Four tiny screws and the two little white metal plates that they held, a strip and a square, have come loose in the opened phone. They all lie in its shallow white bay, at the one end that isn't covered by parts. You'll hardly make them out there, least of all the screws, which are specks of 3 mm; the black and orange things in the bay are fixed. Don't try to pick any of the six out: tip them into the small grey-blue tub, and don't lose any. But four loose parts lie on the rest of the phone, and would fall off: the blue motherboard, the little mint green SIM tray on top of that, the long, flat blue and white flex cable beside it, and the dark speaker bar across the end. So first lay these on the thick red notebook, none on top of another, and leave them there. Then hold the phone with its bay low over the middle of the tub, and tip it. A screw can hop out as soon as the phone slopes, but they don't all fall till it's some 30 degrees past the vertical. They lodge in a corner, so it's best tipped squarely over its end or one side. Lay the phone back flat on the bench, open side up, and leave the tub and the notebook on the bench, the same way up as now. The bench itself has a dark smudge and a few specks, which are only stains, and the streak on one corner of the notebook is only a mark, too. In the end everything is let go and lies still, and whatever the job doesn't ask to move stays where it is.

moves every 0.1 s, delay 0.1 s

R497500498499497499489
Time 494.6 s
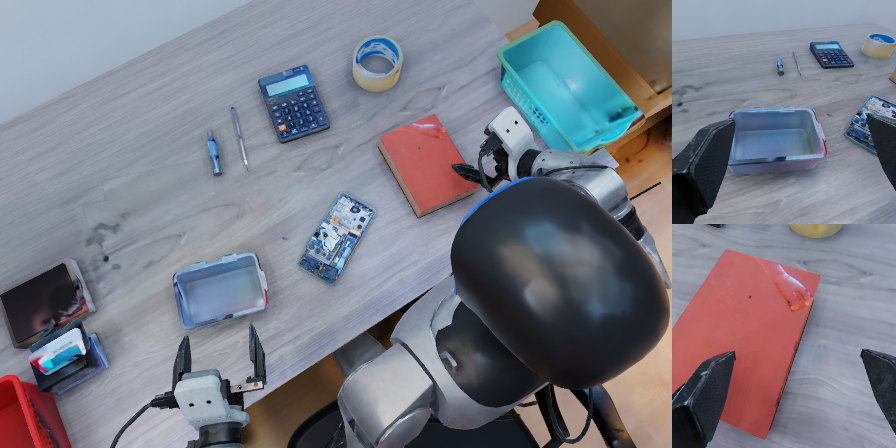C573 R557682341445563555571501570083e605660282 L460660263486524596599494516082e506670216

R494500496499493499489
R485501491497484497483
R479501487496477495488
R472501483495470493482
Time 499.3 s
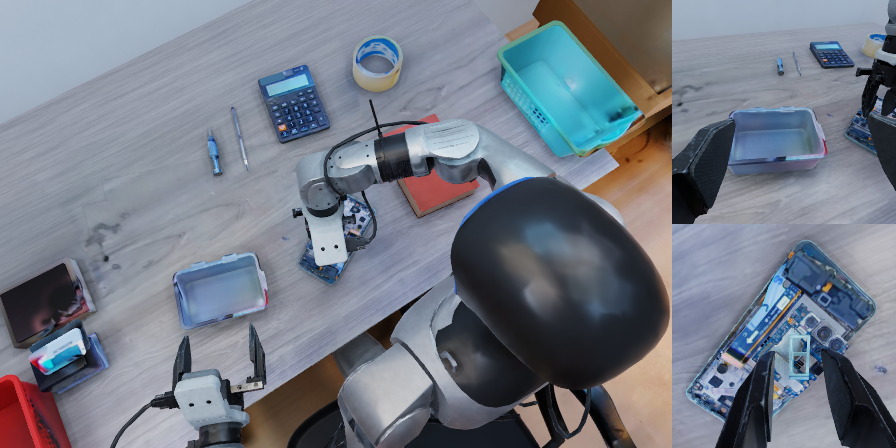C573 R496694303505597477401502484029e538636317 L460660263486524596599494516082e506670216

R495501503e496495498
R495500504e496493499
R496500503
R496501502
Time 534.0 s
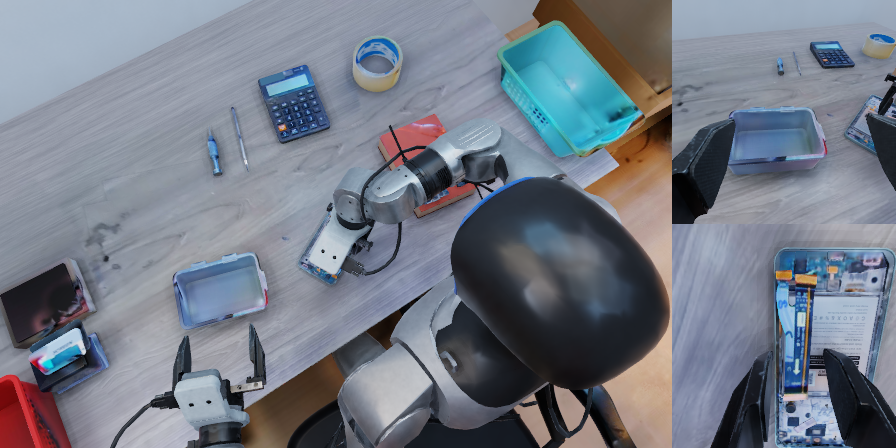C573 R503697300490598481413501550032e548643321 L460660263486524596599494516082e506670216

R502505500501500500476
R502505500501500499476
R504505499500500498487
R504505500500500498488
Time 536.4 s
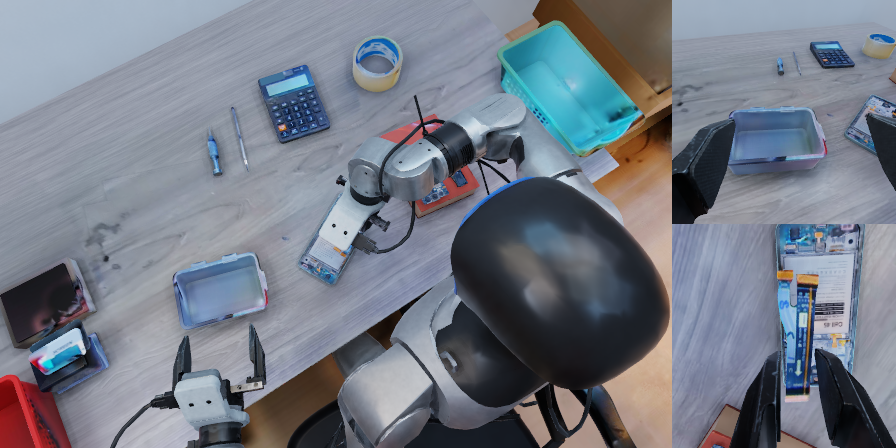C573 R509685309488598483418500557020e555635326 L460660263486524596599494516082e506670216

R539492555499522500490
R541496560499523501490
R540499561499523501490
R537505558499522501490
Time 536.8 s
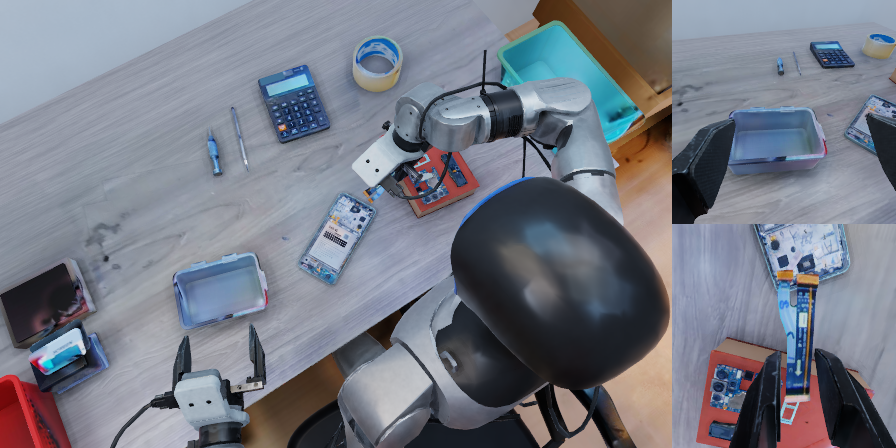C573 R524682330485598488438500578020e572632329 L460660263486524596599494516082e506670216

R534508555499521501490
R525512542500515501490
R520513533500511501490
R512514520500505501490
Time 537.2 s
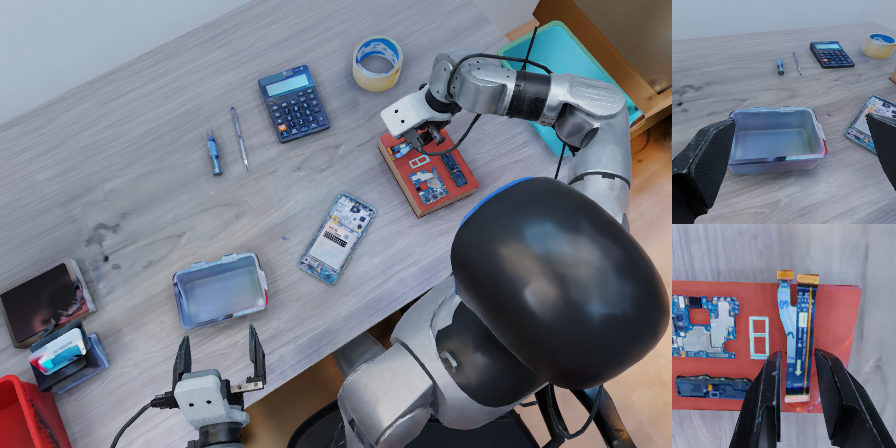C573 R534685345482598490455501590020e580631328 L460660263486524596599494516082e506670216

R509513513
R505510507
R503507505
R503504503
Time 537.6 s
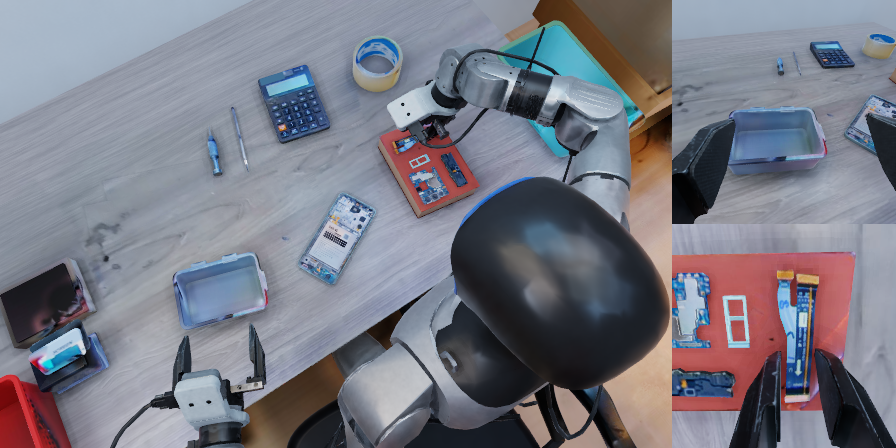C573 R537689350480597490459501591020e581633327 L460660263486524596599494516082e506670216

R503503502
R503503501
R503502502
R503502502
R503502502
R503502502
R503502501
R503502501
R503502501
R503502501
R503502501
R503502501
R503502501501500499514 L504503504497502500500
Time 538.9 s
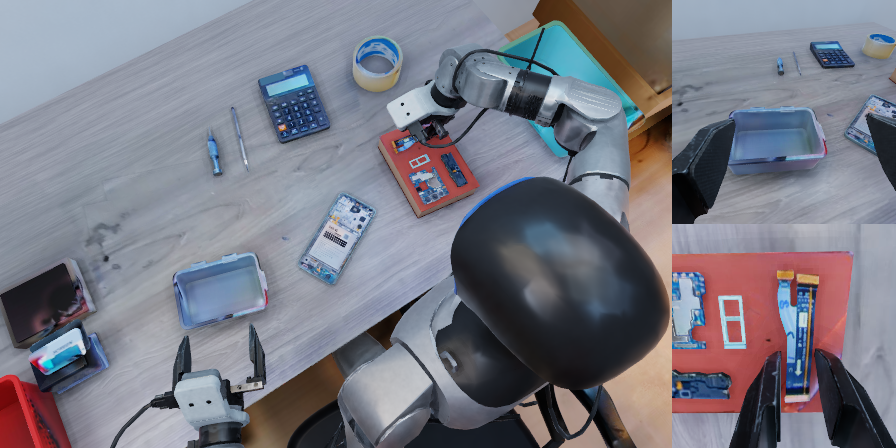C573 R537689350480597490459501591020e581634327 L460660263486524596599494516082e506670216

R503502501501501499511 L507506508494504499500
R503494502501501499507 L517513518486509499500
R504486502 L525519526479513499500e488483481
R514474506500500499526 L534526535473517500500e474478482
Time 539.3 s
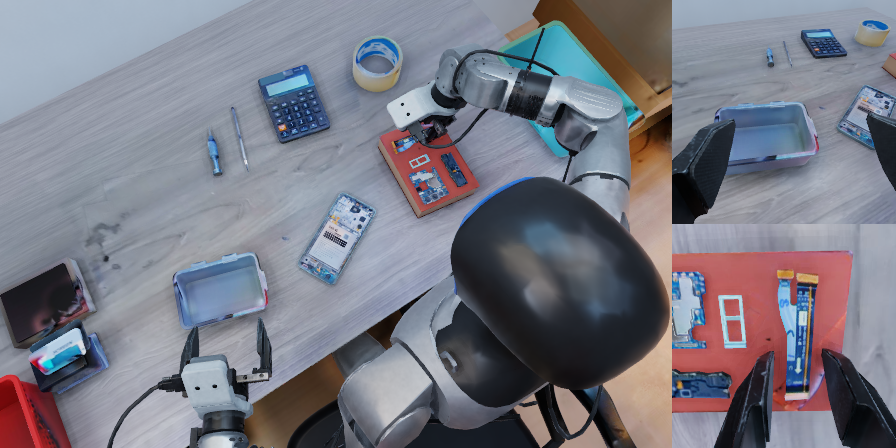C573 R537688351480598491459500591030e582633327 L463662267493534594599495510082e503668215

R524466508500500500527 L541528541470521500500
R535470512499499501540 L538525536475518500500
R542477514499499501529 L531523527478514501500
R532494511499499501516 L526522520481510500500
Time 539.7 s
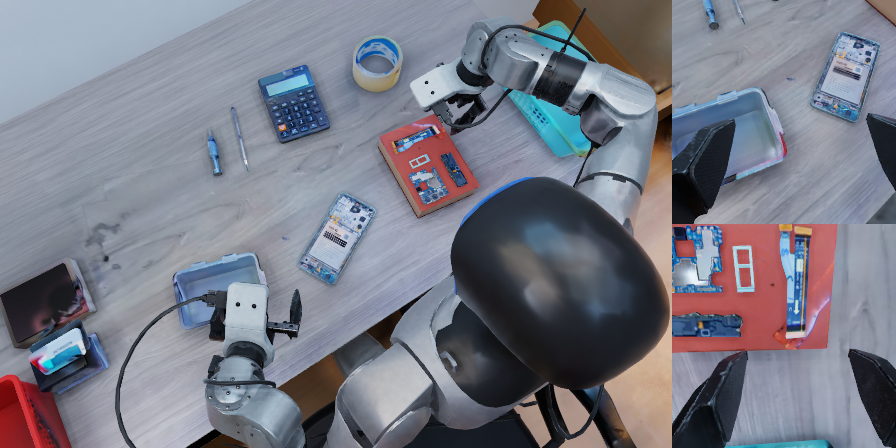C573 R547678354481598492459500591073e587627326 L474670279510563577599499488082e489660214

R521505507 L526520520482511501500
R507507502 L522517514485508500500
R504503502 L516515507487505500500
R502500502 L514514504488505499500
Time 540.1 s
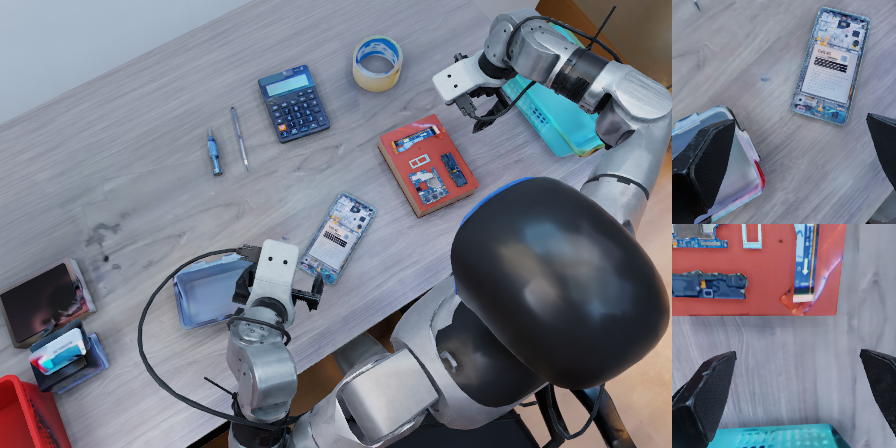C573 R553679356481598491458500591082e591626324 L482675287515576563597500476082e475655224

R502500502 L513510508490505499500
R502500501 L514511511490506501500
Re500494500 L515512512488507501500
Re500493500 L516514512487508502500
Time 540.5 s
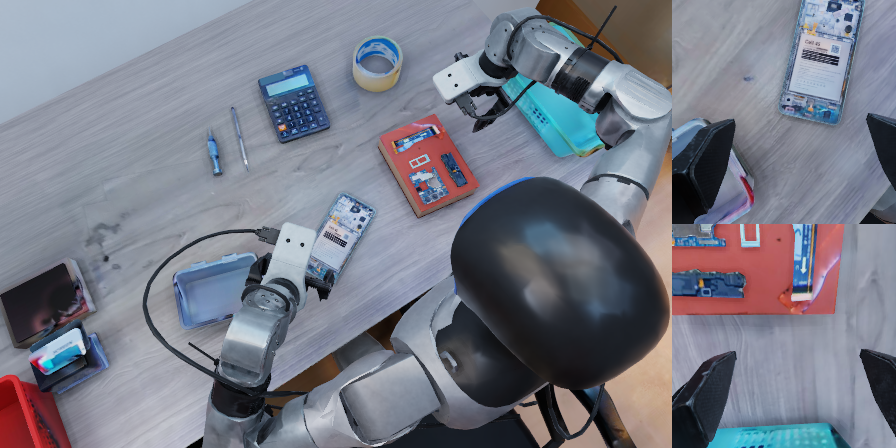C573 R553678357481598491458500591082e591626324 L486679291517583553595500469082e469650232

R503502500 L516515511486507502500e487478535
R504504499 L517518511485507503500e490479539
R503502500 L517518513485507504500
R503501500 L518520513485508504500
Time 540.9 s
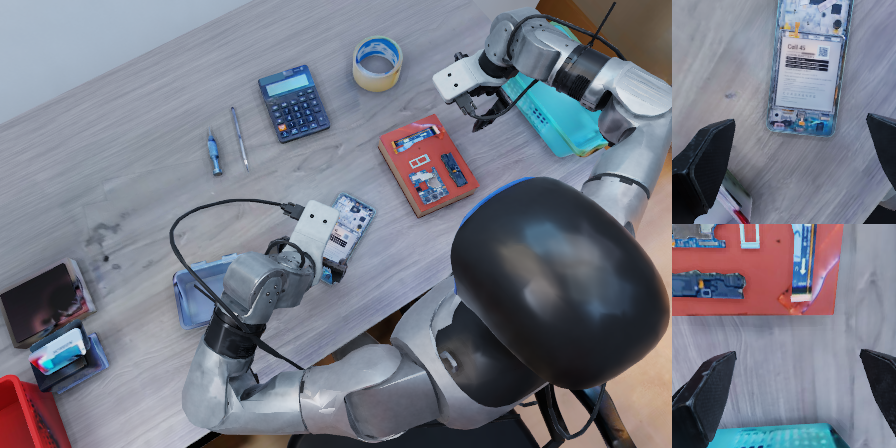C573 R553678356481598491458500591082e590624324 L492683296517590539591501459082e465644246

R503500501 L515520512486508505500
R503500501 L507516508489506505500e505491532
R502501500 L502510507493503505500e503488521
R502501500 L497504506497500504500
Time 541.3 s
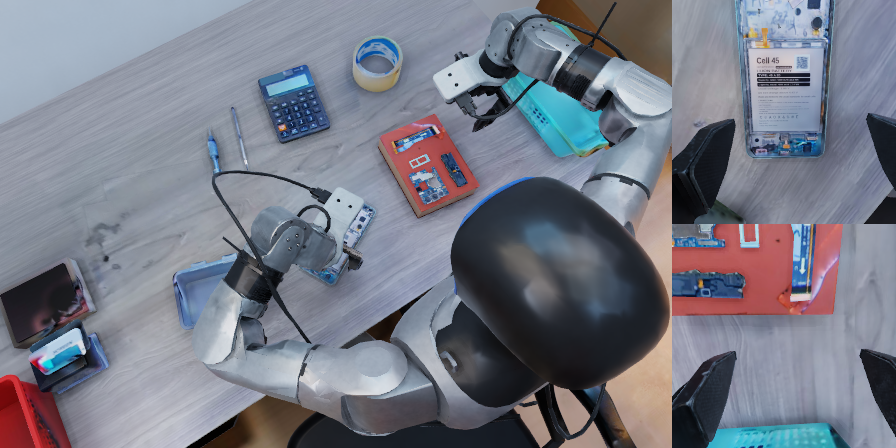C573 R553678357481598491458500591082e590624324 L498689299517596523586497450082e466643259

R502501500 L499500506
R502501500 L498496507
R503501501 L498494509503500500500
R502501501 L498494509503500500500
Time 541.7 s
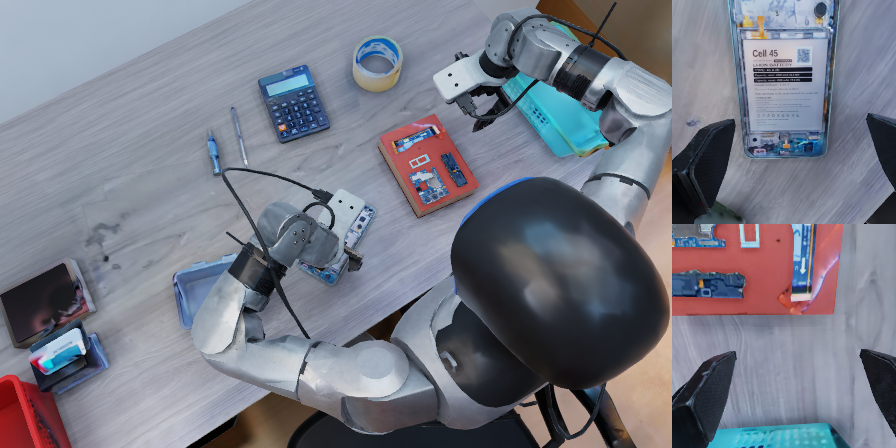C573 R553678357481598491458500591082e590624324 L497692298514597518586497449082e466641261

R502501500 L498494509504500501500
L498494509504499501500
L498494508504499501500
L498494508503499501500
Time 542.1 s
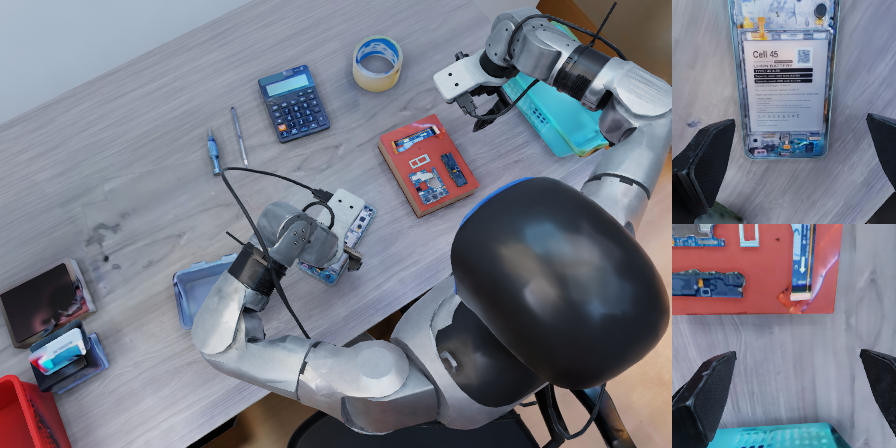C573 R553678357481598491458500591082e590624324 L497692298514597518586497449082e467641261

R502500500 L499494507
L500494507
L500493508
L499493508503500500500
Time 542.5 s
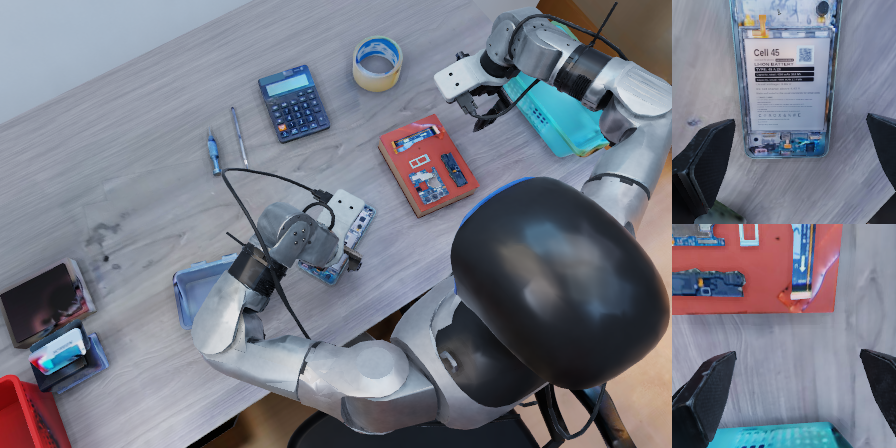C573 R554678357480598491459500591082e591624324 L497692298513597518586498450082e467641261

L499493508503500500500
L499497511503500500500
L498502514504500500500
L498508517504499501500
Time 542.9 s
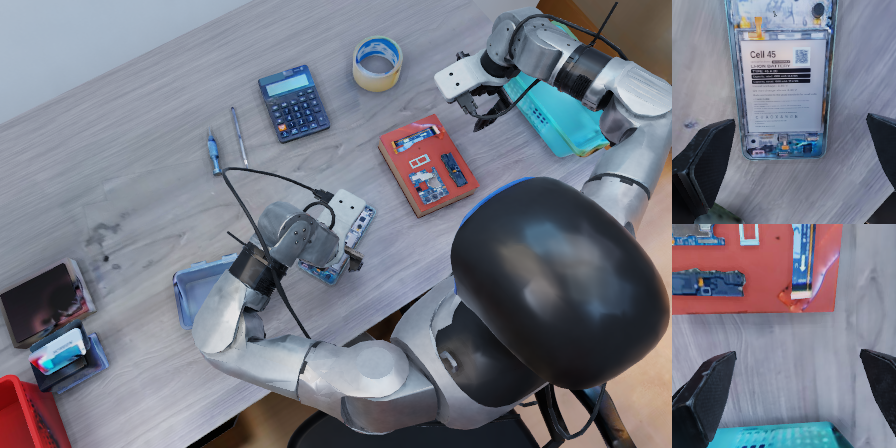C573 R554678357481598491459500591082e591624324 L498692298515597518586496449082e467641262

L496511518504499502500e502499506
L496508515504499502500e500493505
L495507512503500502500
L497503510503500501500
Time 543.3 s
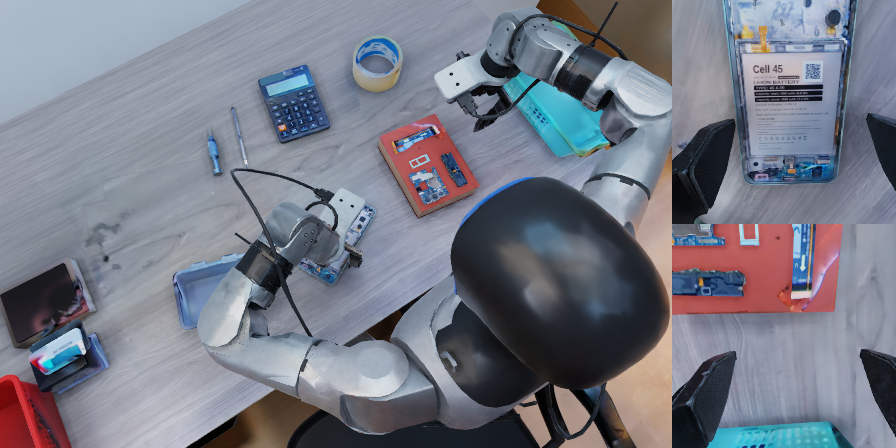C573 R554678357481598491459500591082e591624324 L498697300514597518586497449082e468643263

L497503509503499501500
L498504506
L498501506e499494502
L498502506e499494502
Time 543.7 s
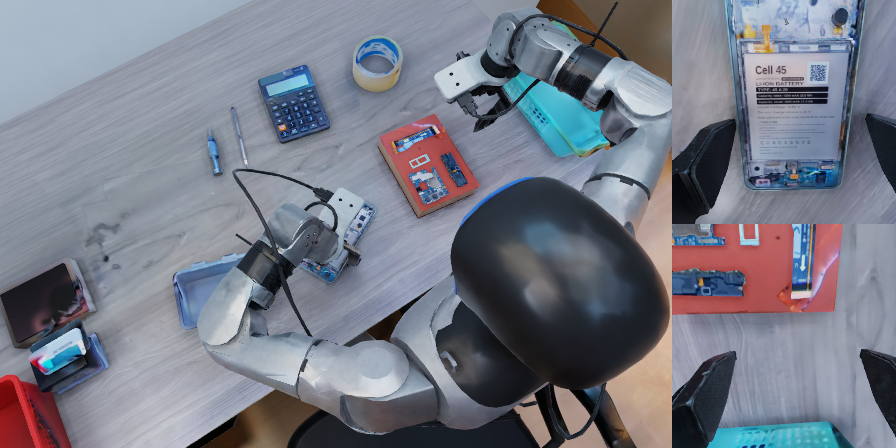C573 R554678357481598491459500591082e591624324 L497698301514597519586498449081e468643263

L499504505
L500503505
L499503506
L499502505
